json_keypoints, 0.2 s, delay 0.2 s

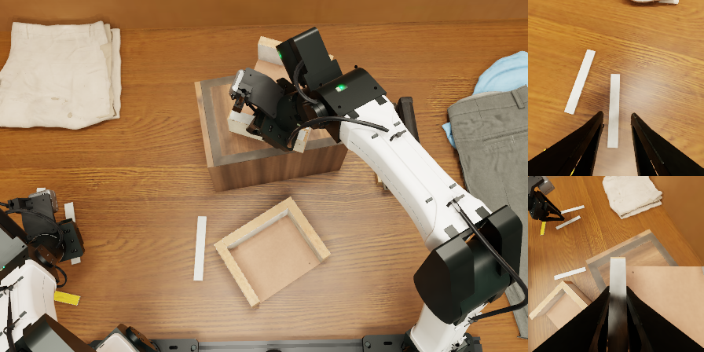R 377 37 218, 20 59 -78, 94 -33 -1, 18. L 237 415 54, 53 12 -84, 25 -97 2, 38. Camera 27 23 907, 35 0 -94, -2 -100 -1
{"right": {"points": [353.1, -33.8, 311.9, 359.6, 43.3, 218.3, 395.3, 30.7, 218.0]}, "left": {"points": [173.6, 400.7, 155.1, 244.7, 387.3, 55.0, 230.1, 443.6, 54.0]}}

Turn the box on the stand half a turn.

{"right": {"points": [350.8, 11.8, 339.6, 408.7, 64.6, 248.1, 420.3, 48.3, 248.2]}, "left": {"points": [173.7, 400.6, 155.2, 244.5, 387.8, 55.0, 230.2, 443.1, 54.1]}}
